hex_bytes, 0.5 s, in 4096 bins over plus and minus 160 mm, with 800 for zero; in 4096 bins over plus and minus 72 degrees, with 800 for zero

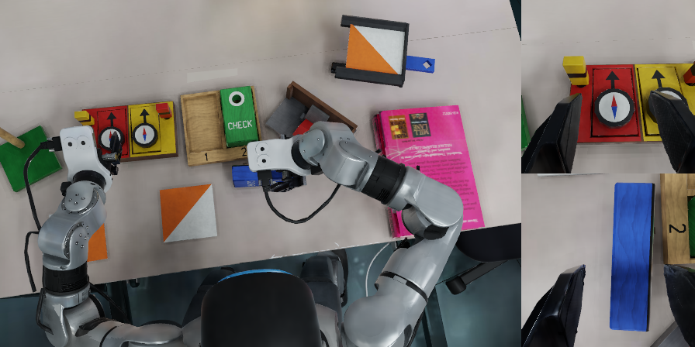R 17 850 197, -50 87 -6, -9 2 100, 54. L -278 815 254, -9 54 84, 99 0 11, 50. Camera 921, 0 97 23, 100 0 0

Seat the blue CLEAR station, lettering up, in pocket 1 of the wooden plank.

7BB8409157E480281A58780080080080080080068A
